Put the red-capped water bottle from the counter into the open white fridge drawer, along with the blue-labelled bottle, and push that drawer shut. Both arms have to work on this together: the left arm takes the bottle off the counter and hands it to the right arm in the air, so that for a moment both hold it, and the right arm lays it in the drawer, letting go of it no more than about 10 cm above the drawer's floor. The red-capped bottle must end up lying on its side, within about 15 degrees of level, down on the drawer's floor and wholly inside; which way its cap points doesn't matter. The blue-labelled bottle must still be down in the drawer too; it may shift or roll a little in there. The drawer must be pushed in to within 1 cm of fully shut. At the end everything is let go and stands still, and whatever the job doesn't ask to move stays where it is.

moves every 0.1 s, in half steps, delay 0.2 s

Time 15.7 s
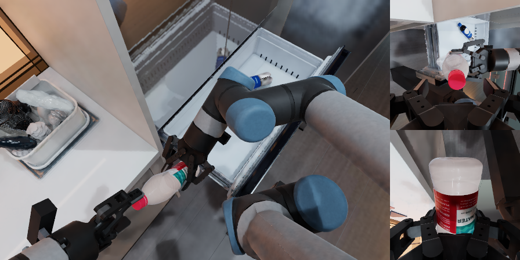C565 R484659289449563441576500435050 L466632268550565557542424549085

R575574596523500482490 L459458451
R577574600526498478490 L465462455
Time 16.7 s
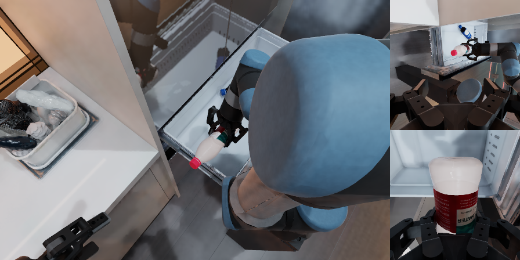C565 R517691332474591468578500438050 L456621256550565557542424549085

R579572602511500491490
R579572602511500493490
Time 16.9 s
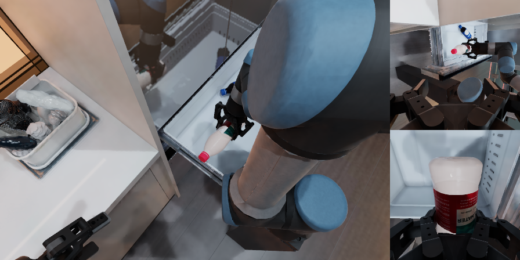C565 R524698341479594473578500438050 L456621256550565557542424549085

R581572602511500493490
R581574602511500493490
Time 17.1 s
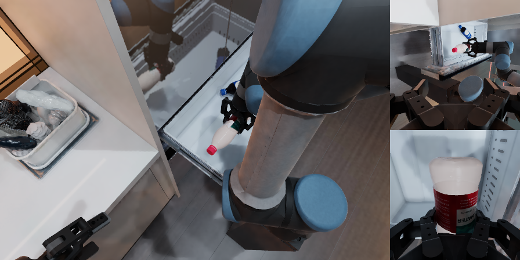C565 R531705350481595476579500438050 L456621256550565557542424549085

R581574602509500493490
R579574600509500493490
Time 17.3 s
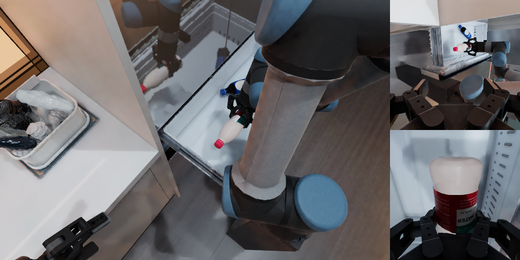C565 R538711359484596479579500439050 L456621256550565557542424549085

R574578591509500493490
R566582583506502494490
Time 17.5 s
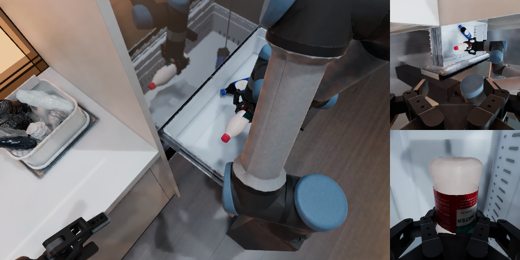C565 R545718368486597482579500439050 L456621256550565557542424549085

R553590566
R546592555502502498490
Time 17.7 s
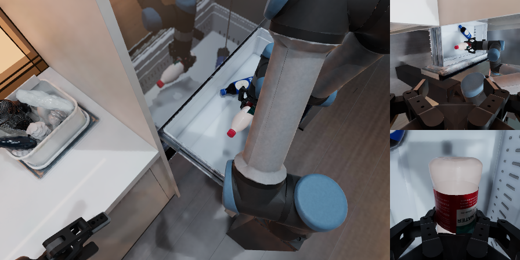C565 R551725376488598484579500439050 L456621256550565558542424549085

R533588538
R526578530
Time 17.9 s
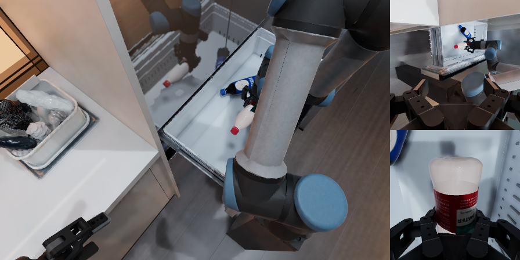C565 R556733382489598485579500438050 L456621256550565557542424549085

R515560517
R511546509
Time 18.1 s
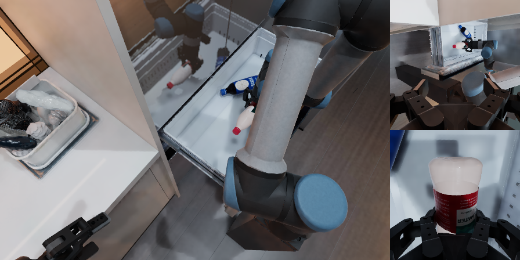C565 R558741385489598486579500439050 L456621256550565558542424549085

R506526502
R506518502
